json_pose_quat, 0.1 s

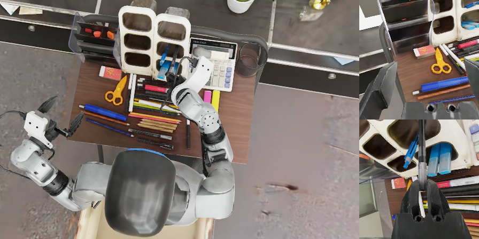R 313 16 152, 61 41 -67, -18 -76 -63, 10. L 174 282 170, 90 -33 -28, -34 -94 3, 84. Camera 46 -43 1014, 17 2 -99, 16 -99 1
{"right": {"position": [0.313, 0.016, 0.152], "rotation": [0.290, -0.895, 0.191, -0.280], "gripper": 0.010}, "left": {"position": [0.174, 0.282, 0.170], "rotation": [0.115, 0.788, -0.129, 0.591], "gripper": 0.084}}

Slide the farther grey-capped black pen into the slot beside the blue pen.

{"right": {"position": [0.335, 0.017, 0.142], "rotation": [0.252, -0.910, 0.232, -0.235], "gripper": 0.000}}
